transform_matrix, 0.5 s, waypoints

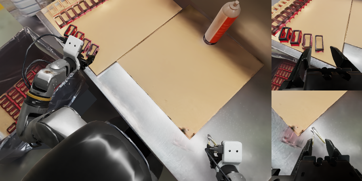R 270 -188 38, 43 42 -80, 69 -73 -1, 35. L 174 366 49, 72 26 -65, 35 -94 1, 49. Camera 90 7 693, 18 19 -96, 73 -68 0
right matrix: 0.583 0.687 0.433 0.270 0.545 -0.726 0.419 -0.188 0.602 -0.008 -0.798 0.038; gripper: 0.035
left matrix: 0.602 0.354 0.716 0.174 0.238 -0.935 0.263 0.366 0.762 0.012 -0.647 0.049; gripper: 0.049

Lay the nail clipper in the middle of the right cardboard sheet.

right matrix: 0.580 0.687 0.437 0.270 0.543 -0.726 0.422 -0.188 0.607 -0.007 -0.795 0.043; gripper: 0.014
left matrix: 0.610 0.350 0.711 0.173 0.234 -0.937 0.261 0.365 0.757 0.007 -0.653 0.054; gripper: 0.050
